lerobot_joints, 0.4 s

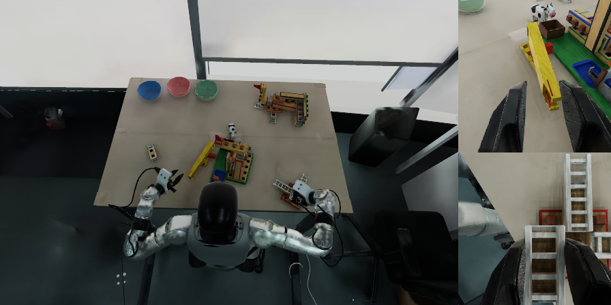R joints 37 -85 -28 2 38 5 70, 183 -308 91, 26 47 -84, 86 -51 -2, 31. L joints 23 56 29 -31 -52 24 -30, 256 198 133, 79 -54 -30, -57 -82 1, 27. Camera -180 -18 1139, 48 0 -88, 4 -100 2
{"right_j1.pos": 36.7, "right_j2.pos": -85.0, "right_j3.pos": -28.3, "right_j4.pos": 1.6, "right_j5.pos": 38.0, "right_j6.pos": 5.0, "right_j7.pos": 70.1, "right_grip.pos": 38, "left_j1.pos": 23.3, "left_j2.pos": 56.2, "left_j3.pos": 28.7, "left_j4.pos": -31.2, "left_j5.pos": -51.8, "left_j6.pos": 24.0, "left_j7.pos": -30.2, "left_grip.pos": 33}

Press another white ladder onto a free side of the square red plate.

{"right_j1.pos": 23.4, "right_j2.pos": -84.5, "right_j3.pos": -13.9, "right_j4.pos": 17.7, "right_j5.pos": 33.9, "right_j6.pos": -5.4, "right_j7.pos": 74.0, "right_grip.pos": 0, "left_j1.pos": 23.3, "left_j2.pos": 56.2, "left_j3.pos": 28.7, "left_j4.pos": -31.2, "left_j5.pos": -51.8, "left_j6.pos": 24.0, "left_j7.pos": -30.2, "left_grip.pos": 34}
